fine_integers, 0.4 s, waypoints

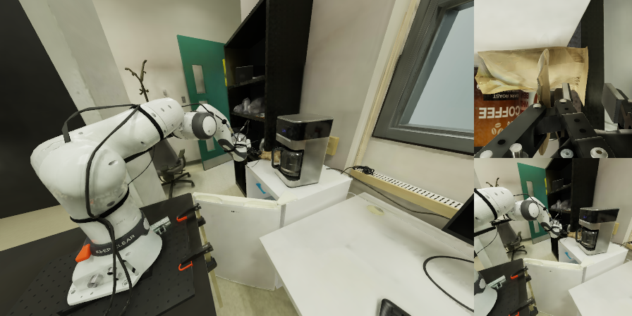R 777 463 213, 92 1 -40, -2 100 -2, 35. Camera 224 -382 642, 34 84 -42, 91 -40 -7
77714,46317,21331,-285,19854,-28,3535

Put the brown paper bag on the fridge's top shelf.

79624,46382,20550,-346,19871,171,3548
